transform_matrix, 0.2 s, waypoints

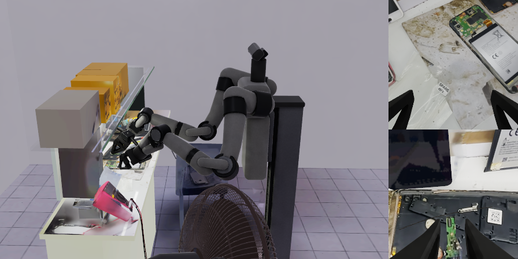R 668 -153 25, 65 -8 -75, -12 -99 0, 27. L 558 91 71, 57 -44 -70, -61 -79 0, 83. Base. Camera 268 1701 810, 1 -94 -34, -100 -1 0
right matrix: 0.747 -0.118 0.654 0.668 -0.087 -0.993 -0.080 -0.153 0.659 0.003 -0.752 0.025; gripper: 0.027
left matrix: 0.556 -0.607 0.567 0.558 -0.422 -0.794 -0.437 0.091 0.716 0.003 -0.698 0.071; gripper: 0.083
base: 0.000 0.000 0.000

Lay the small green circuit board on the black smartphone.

right matrix: 0.743 -0.119 0.659 0.667 -0.087 -0.993 -0.081 -0.153 0.664 0.003 -0.748 0.020; gripper: 0.026
left matrix: 0.560 -0.606 0.564 0.558 -0.422 -0.795 -0.435 0.091 0.712 0.005 -0.702 0.071; gripper: 0.085
base: 0.000 0.000 0.001
